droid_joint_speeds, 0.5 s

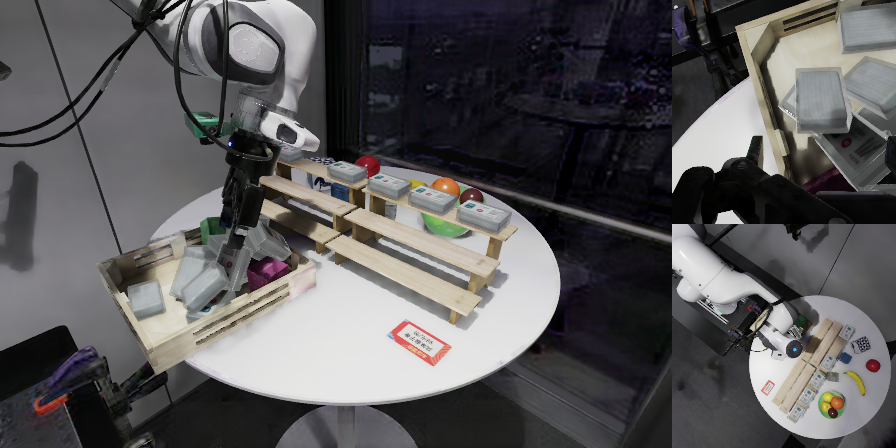R joints 1 6 -2 -124 2 105 20, 426 5 144, -44 4 -90, 33 94 -12, 83. Camera 200 -490 453, 60 64 -49, 73 -69 -1

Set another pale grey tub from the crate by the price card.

[0.01, 0.00, -0.01, 0.00, 0.00, 0.00, 0.01, 0.00]
